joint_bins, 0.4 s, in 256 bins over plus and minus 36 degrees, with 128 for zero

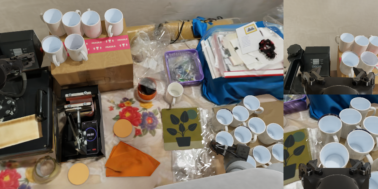R joints 30 4 -125 133 100 25 57, 279 -375 82, 52 -23 -82, -40 -92 0, 89. L joints 97 25 -70 -107 -127 32 -33, 604 332 463, 77 -4 -64, -6 -100 0, 89. Camera 110 17 1087, 42 -7 -91, -18 -98 0

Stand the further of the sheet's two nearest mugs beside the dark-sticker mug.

127 133 129 121 133 130 122 170 128 128 128 128 128 128 128 255
